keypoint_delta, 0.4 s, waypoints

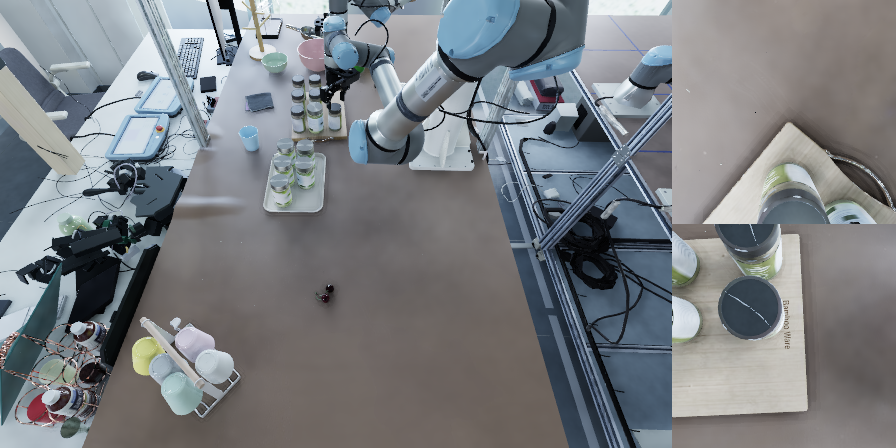R 0 846 1467, 0 100 0, 1 0 100, 87. L -13 875 1211, 0 100 -1, -73 -1 -68, 73. Camera 1018, -1 82 57, 100 1 0

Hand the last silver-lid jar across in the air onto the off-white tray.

R500500500500500505500500496 L499472499470500554528499452
